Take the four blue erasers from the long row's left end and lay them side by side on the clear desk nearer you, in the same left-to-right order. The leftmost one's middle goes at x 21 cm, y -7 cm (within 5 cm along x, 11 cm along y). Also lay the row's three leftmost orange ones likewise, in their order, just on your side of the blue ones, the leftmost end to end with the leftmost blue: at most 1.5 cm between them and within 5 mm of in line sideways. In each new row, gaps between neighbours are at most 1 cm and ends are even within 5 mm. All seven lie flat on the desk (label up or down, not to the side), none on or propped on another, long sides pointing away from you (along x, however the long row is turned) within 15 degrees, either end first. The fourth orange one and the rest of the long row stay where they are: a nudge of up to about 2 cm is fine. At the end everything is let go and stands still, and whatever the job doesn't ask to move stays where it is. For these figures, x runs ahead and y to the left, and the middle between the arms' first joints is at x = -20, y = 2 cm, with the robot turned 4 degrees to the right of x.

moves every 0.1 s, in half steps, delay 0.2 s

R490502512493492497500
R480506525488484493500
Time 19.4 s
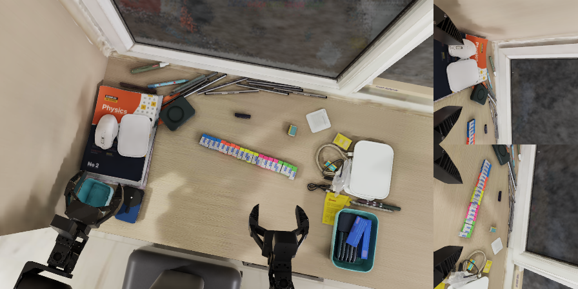C582 R540757250505556583600497496094e540751131 L428760270534526591594498465095e383738132

R463508552481472485500e614486630
R450522562471462482500
R445544581456446472500e693394714
R439556598445434463500e673348760
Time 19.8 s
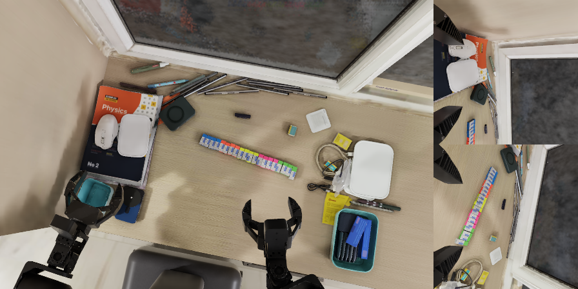C582 R533759255498563578599493509094e548750146 L428760270534526591594498465095e383738132

R447576604437428454500e619314780
R454590605435428450500e544296774
R461602597433426449500e483288754
R472610596436424446500e425278737
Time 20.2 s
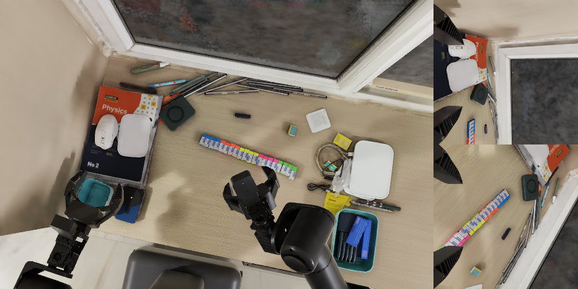C582 R517769269482582554587487548094e569733181 L428760270534526591594498465095e383738132

R488608588440428447500e384298705
R512608584445430443500e345330673
R542588572456442446500e348374629
R558564562466452452500e363418587
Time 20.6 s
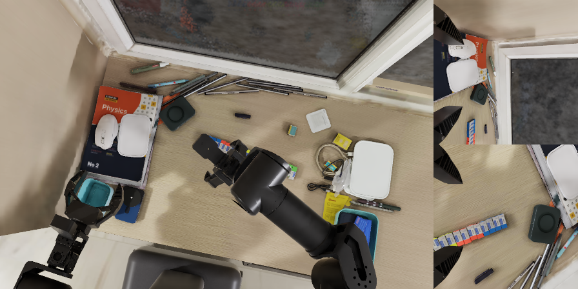C582 R501785279480596520561496579094e561710212 L428760270534526591594498465095e383738132

R559528548484472466500e412456545
R540506524498494483500
R516500505
hold
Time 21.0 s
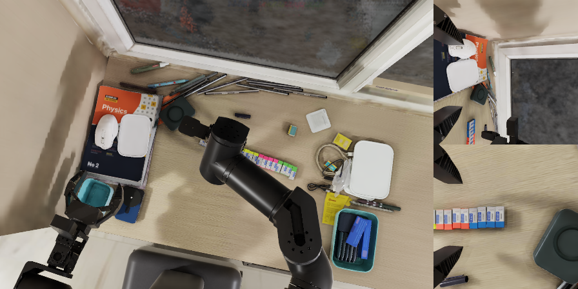C582 R506795288499600500539500592094e542696227 L428760270534526591594498465095e383738132

hold
hold
R502498501500496500481
R504498501500492500481
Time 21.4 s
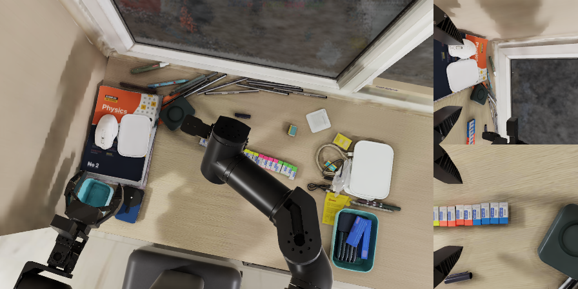C582 R508795288500600500539500592094e542696227 L428760270534526591594498465095e383738132

R504498501500494500460
R503500500500498500460
R500500500500500500460
R502500501500500500462
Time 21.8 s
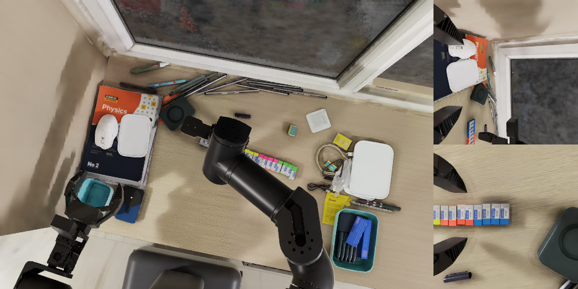C582 R508795288500600500536500593066e543696227 L428760270534526591594498465095e383738132

R500500500500500500474
R500500500500500500486
R502500501500500500488
R500500500500500500488
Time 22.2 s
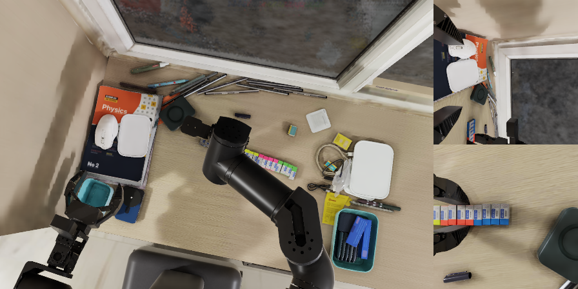C582 R508795288500600500536500593033e543695227 L428760270534526591594498465095e383738132

R500500500500500500488
R500482500
R500464500
R499470502
R499488502
hold
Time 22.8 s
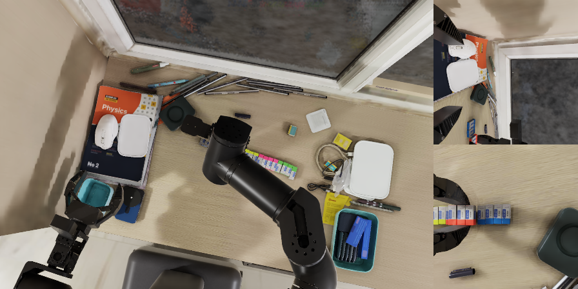C582 R508791288500600500536500593033e544694227 L428760270534526591594498465095e383738132

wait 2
R488500470500492500490
R480502442500486500490
R473502432499484502490
R475502432499484502490
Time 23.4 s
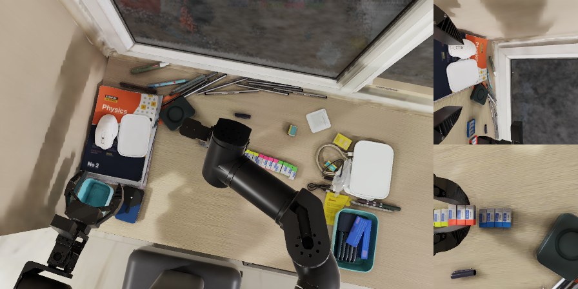C582 R507791285500600501534499594033e546693226 L428760270534526591594498465095e383738132

R478504428500484500490
R479506427498484499490
R482508437497486500490
R487506449499488502490
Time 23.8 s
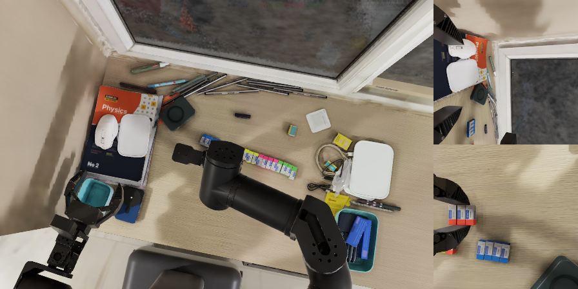C582 R504791273500600501525499597033e552693224 L428760270534526591594498465095e383738132

R493506458499490502490
R492504465499492502490
R494504472
R495504478500496500490
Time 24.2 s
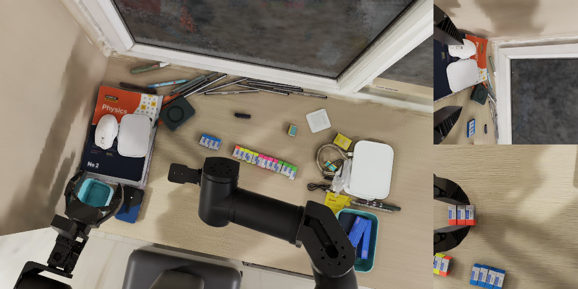C582 R501792263500600500516500599033e555693222 L428760270534526591594498465095e383738132

R494504482
R497504485500496500490
R497508487e497490503
R498510493e493490505
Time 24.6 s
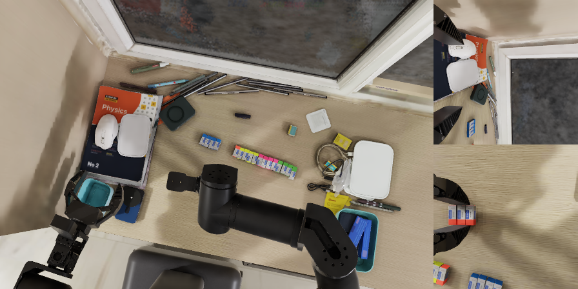C582 R500793258500600500513500599033e556694221 L428760270534526591594498465095e383738132

R498510499
R497508497
R497506495
R497502497
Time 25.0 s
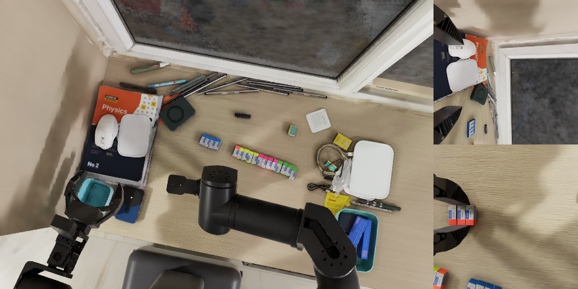C582 R500794257500600500512500599033e556693222 L428760270534526591594498465095e383738132

hold
hold
R498502499500500500514
R498502499500500500514
R498500499500500500512
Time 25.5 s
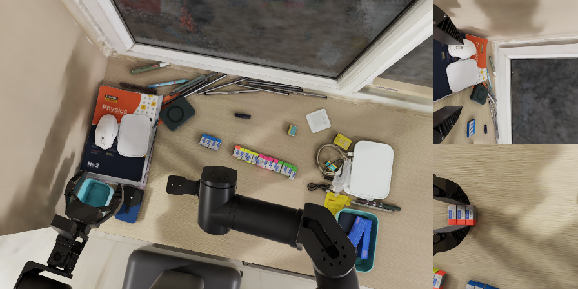C582 R500795256500600500512500599034e556694222 L428760270534526591594498465095e383738132

R500500500500500500505
hold
hold
hold
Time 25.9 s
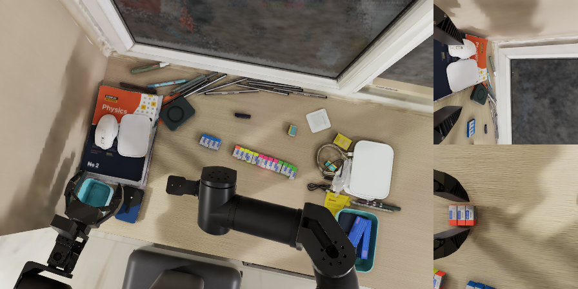C582 R500795256500600500512500599045e556693222 L428760270534526591594498465095e383738132

hold
R500484500
R500468500
R499472514501488498540
R499486527503476497540
R499498546504456495540
R500500564503442493523
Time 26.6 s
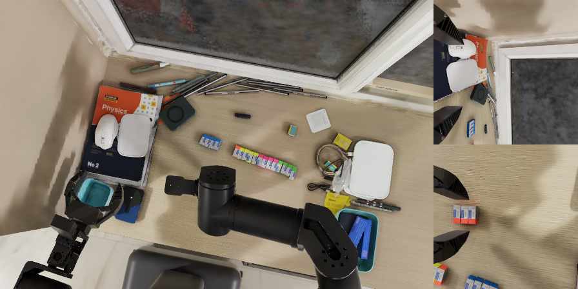C582 R499791257500600500506500600062e555689222 L428760270534526591594498465095e383738132

R504502578506428489511
R502504587506420489500
R507508587507418488500
R506510592507418488500e467520512
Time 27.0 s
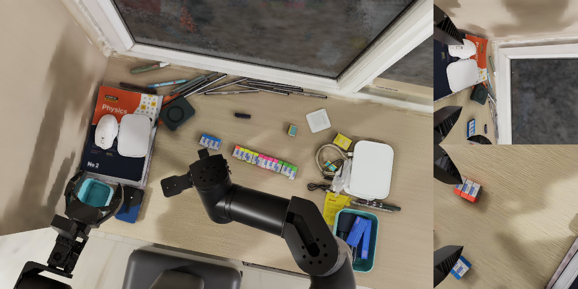C582 R497791268502600503468498595094e550681225 L428760270534526591594498465095e383738132

R503512582505426491500e467538512
R499518571505438494500
R497516552504454495500
R501514537504468495500
